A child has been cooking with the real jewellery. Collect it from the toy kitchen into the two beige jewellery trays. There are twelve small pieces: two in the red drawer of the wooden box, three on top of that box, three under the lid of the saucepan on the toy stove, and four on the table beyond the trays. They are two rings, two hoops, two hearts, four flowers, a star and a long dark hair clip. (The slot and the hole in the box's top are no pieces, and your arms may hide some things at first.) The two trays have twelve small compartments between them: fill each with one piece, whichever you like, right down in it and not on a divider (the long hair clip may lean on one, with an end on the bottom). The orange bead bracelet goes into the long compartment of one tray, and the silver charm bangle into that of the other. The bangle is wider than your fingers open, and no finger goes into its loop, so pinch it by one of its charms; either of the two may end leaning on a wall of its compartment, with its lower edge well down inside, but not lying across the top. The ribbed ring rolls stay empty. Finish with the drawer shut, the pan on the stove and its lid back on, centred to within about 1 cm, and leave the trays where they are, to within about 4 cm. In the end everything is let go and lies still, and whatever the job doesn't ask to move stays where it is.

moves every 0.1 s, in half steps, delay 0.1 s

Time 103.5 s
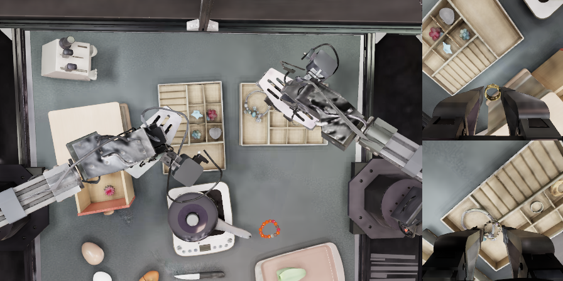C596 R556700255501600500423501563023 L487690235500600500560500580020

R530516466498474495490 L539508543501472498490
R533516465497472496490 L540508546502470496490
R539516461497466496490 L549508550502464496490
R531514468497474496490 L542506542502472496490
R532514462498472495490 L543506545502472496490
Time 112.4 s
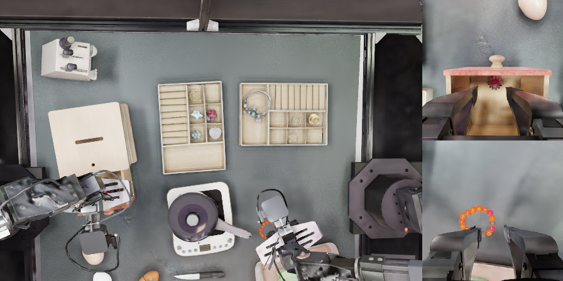C596 R562710176503600501410503456028 L458700201505597475599498516038

hold
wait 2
L498506499
L498512499
L500512500
R498506504 L502514501
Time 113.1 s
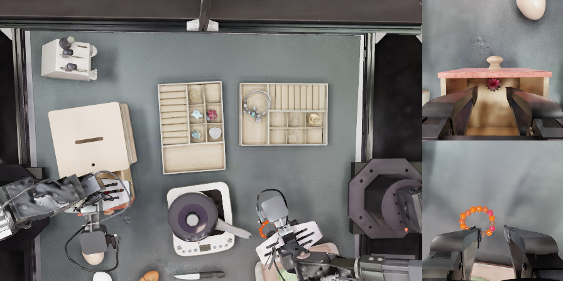C596 R562710176503600501410503456028 L458701201505597475599499515038

R497512505 L502516501
R497512505 L500512500
R497516505 L499512502
R500518504 L499514502
R500516504 L499512502
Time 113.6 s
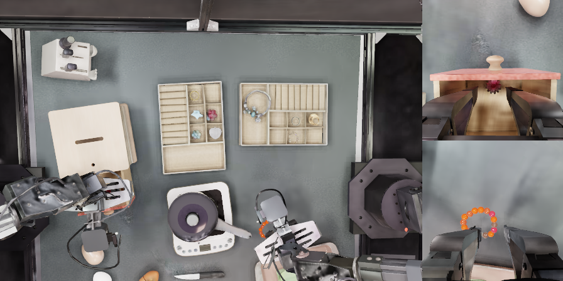C596 R561712176502600501410503456028 L458704201504597475599499515038

R500518504 L501514503
R500518504 L501514503
R500516504 L501512503
R502512505 L499514502
R502508505 L499514502
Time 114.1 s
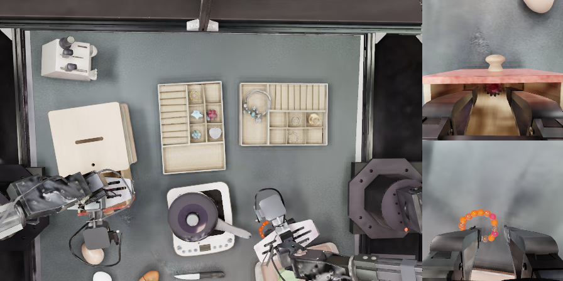C596 R561714176502600501410503456028 L458707201504597475599499515038

R502508505 L499512502
R502506505 L499512502
R502506505 L499516502
R500504504 L501512503
R500502504 L499508502
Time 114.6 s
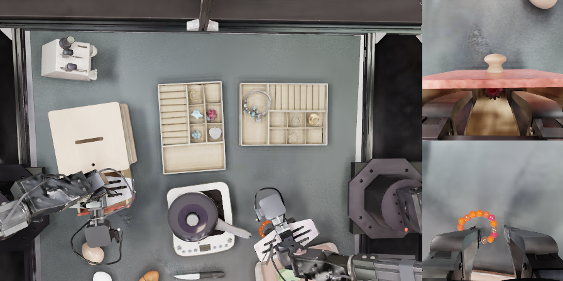C596 R562715176503600501410503456028 L458710201504597475599499515038

L499504502
L496504503
L496504503
L497502501
L497502501
L497502501
L497502501
R500504500500500500472 L496504503499500502463
R500504500499502502472 L496504503499500502463
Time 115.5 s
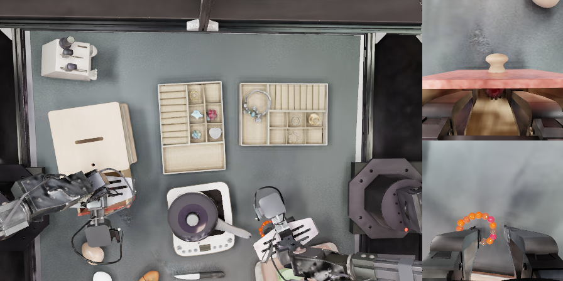C596 R562715177503600501410503456021 L458710201505597475599498515031

R500504500500500500486 L497502501499500502477
R500502500500500500493 L497502501499500502482
R502504501500500500493 L497504501499500502482
R500502500500500500493 L498504504500500500482
L498504504
L496504503
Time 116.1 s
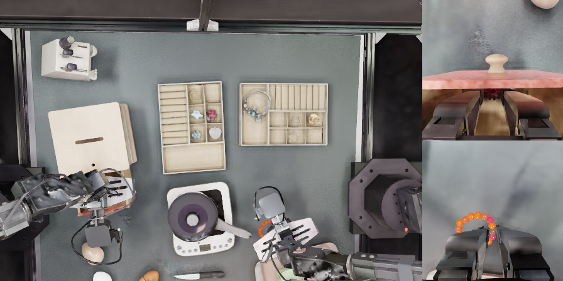C596 R561715177503600501410503456008 L458710201505597475599498514020

R502482501 L496504503
R503468499 L496504503
R498456499 L496504503
R493462497 L496504503
R489464495 L496504503
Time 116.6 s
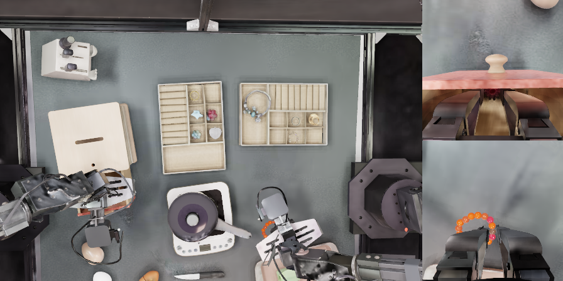C596 R563712177505600502410505456008 L458710201505597475599498514020

R488466497 L496504503
R487466496 L496504503
R487468496 L496504503
R487468496 L496504503
R487470494 L496504503
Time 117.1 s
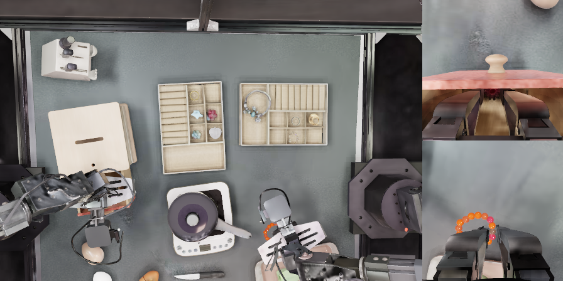C596 R563707177505600502410505456008 L458710201505597475599498514020

R487470494 L496504503
R487474494499500506493 L496504503
R487480496 L496504503
R487484494 L496504503
R489486495 L496504503
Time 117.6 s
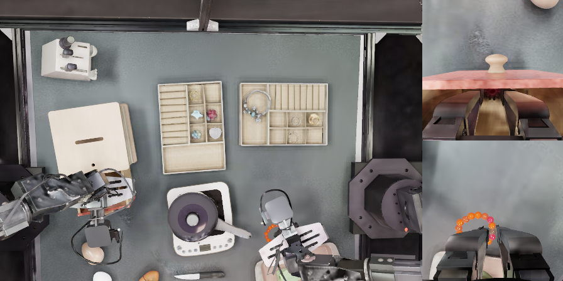C596 R563705177505600502410505456008 L458710201505597475599498514020

R487486494 L496504503
R487488494 L496504503
R491490496 L496504503
R495494497 L496504503
R497496496 L496504503
L496504503
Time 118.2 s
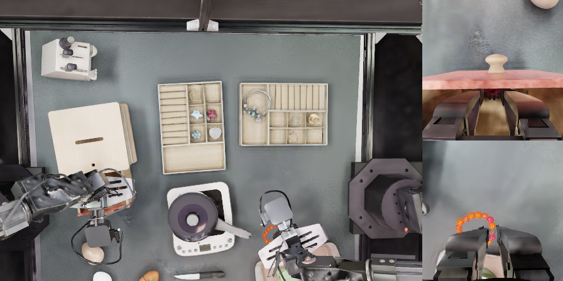C596 R562703177503600502410503457008 L458710201505597475599498514020

L496504503
L496504503
L496504503
L496504503
R490472511 L496482503
R481444522 L499462502
R461430543500502500493 L501442503
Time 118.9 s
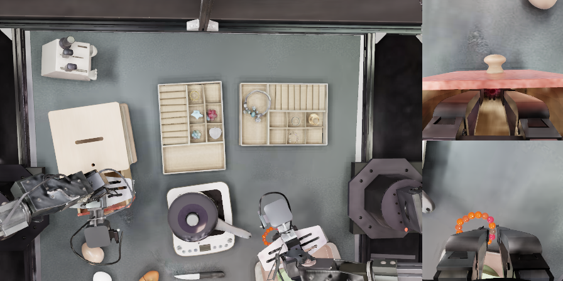C596 R561700177503600502410503456007 L457710200504597474599499514020

R448430562 L508432506
R442462570500506500493 L510428507
R441494567500508500493 L510426507
R442516565501506498493 L510424507
R462516546 L508446506
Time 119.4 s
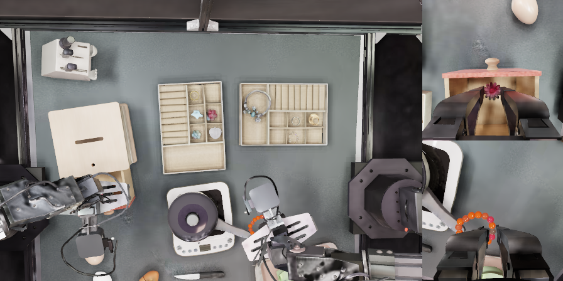C596 R549690188502600501409502459007 L457696200503596474599500514020

R461516548499504497493 L509452504
R454518553 L509450504
R445520564499504497493 L511442505
R462516546 L509458504
R463516544500504500493 L509476504
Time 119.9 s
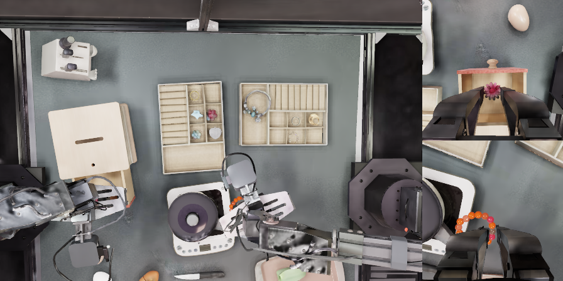C596 R540693198502600501408503460007 L457687200503596474599500513020

R453516551 L507486503
R445518562500504500493 L509488504
R463514549 L509490504
R463516549 L509490504
R453514555500504500493 L507494503
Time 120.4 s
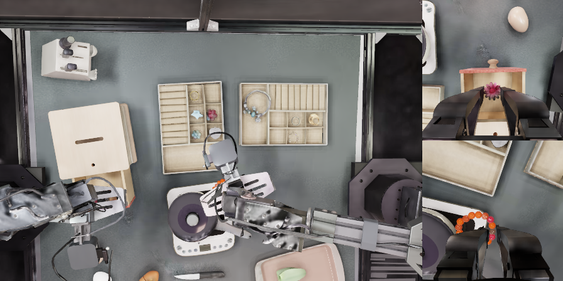C596 R530696208502600501407502463007 L458685201504597474599500514020

R445518564 L504496502
R465514550
R465518550500504500493
R457522552
R460522552
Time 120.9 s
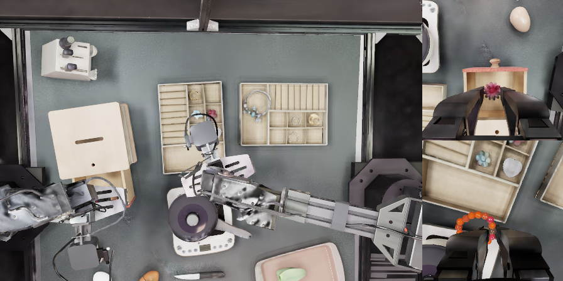C596 R520699217503600501406503465007 L458684201505597475599499514020

R484536539
R502552523
R505538513
R509524509
R509512509
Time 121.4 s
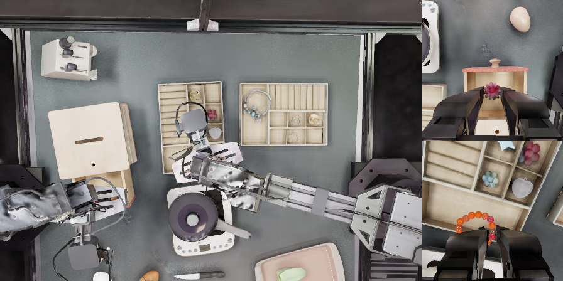C596 R516706222501600501406502465007 L458684201505597475599499514020

R512510508
R510508507
R510508507
R507518508
R505528504
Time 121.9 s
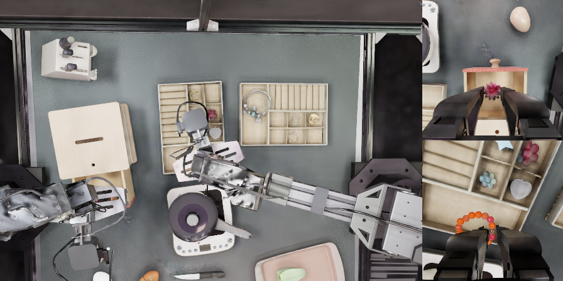C596 R517707223502600501406502465007 L458684201505597475599499514020

R502534501
R502534501
R502524501
R502512501
R501504498500502500514
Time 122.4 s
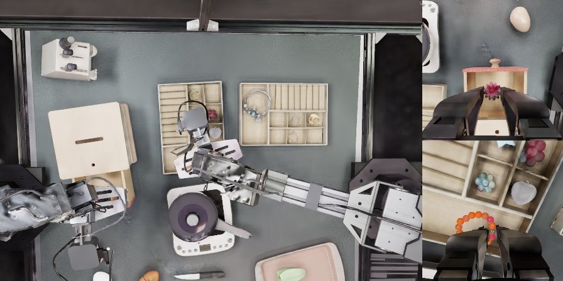C596 R517713223502600500406502465007 L458684201505597475599499514020

R503502499501502498509
R502502501500502500506
hold
hold
hold
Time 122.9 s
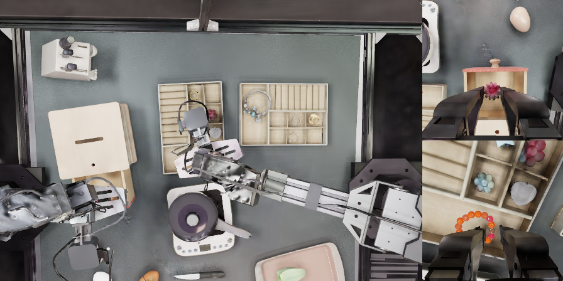C596 R518713223502600501406502465016 L458684201505597475599499514020

hold
hold
R498474499
R499450497
R520436496
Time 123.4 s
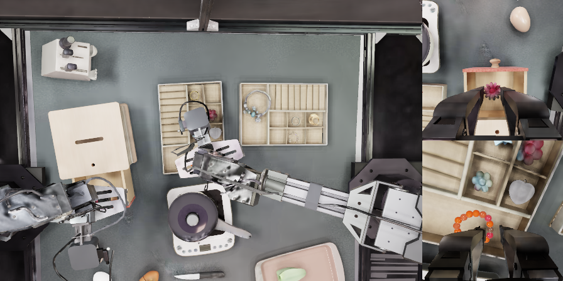C596 R518714223503600500406503466016 L458684201505597475599499514020

R535424492
R533440496
R546454493
R561458489
R562458490
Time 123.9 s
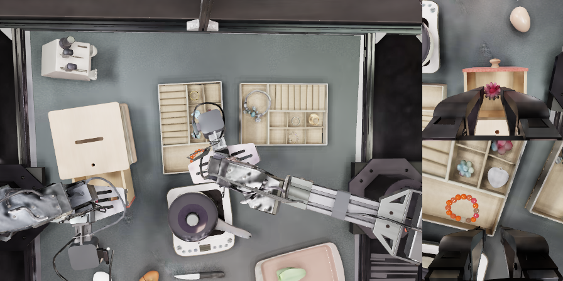C596 R527703221504600500406504467016 L458684201505597475599499514020

R567460490
R570462489
R567464490
R562466490
R555470491
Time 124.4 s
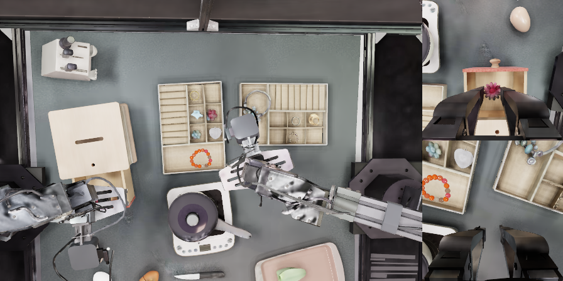C596 R542696219503600500406503467016 L458684201505597475599499514020

R548476492
R541482493
R532484493
R527488495
R521490497
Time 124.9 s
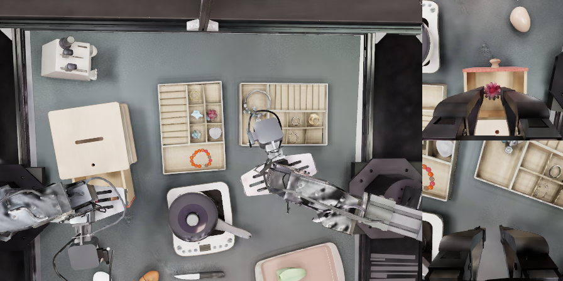C596 R551691217502600501406502467016 L458684201505597475599499514020

R519492498
R517492497
R517492497
R517492497
R512496499
